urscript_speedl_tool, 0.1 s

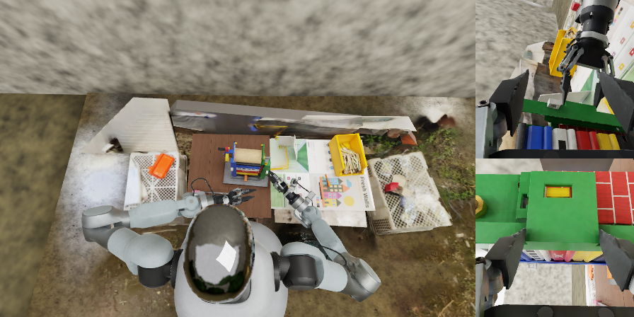R 157 1202 335, -68 -3 73, -3 100 1, 64. L 69 1114 212, 96 13 23, -7 96 -28, 63. Camera 1337, 0 94 33, 100 0 0

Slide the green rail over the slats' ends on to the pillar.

speedl(in_tool([-0.014, 0.000, 0.014, 0.00, 0.00, 0.00]), a=5) # right
rq_move(117) # right
speedl(in_tool([0.000, 0.000, 0.000, 0.00, 0.00, 0.00]), a=5) # left
rq_move(78) # left
